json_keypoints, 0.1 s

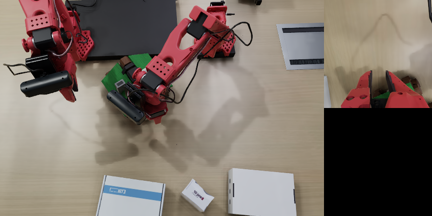R 152 -157 87, 18 4 -98, -98 8 -17, 23. L 195 24 44, 0 1 -100, -96 -29 0, 25. Camera 408 37 641, -36 1 -93, 4 100 -1
{"right": {"points": [130.5, -161.3, 204.9, 173.1, -158.6, 90.7, 130.6, -155.2, 83.2]}, "left": {"points": [195.7, 22.6, 163.6, 173.8, 17.2, 43.7, 216.5, 30.0, 43.6]}}

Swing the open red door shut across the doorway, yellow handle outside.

{"right": {"points": [130.5, -161.1, 204.9, 173.0, -158.3, 90.7, 130.6, -155.1, 83.1]}, "left": {"points": [200.5, 25.5, 174.1, 177.3, 20.9, 54.3, 220.5, 33.8, 53.9]}}
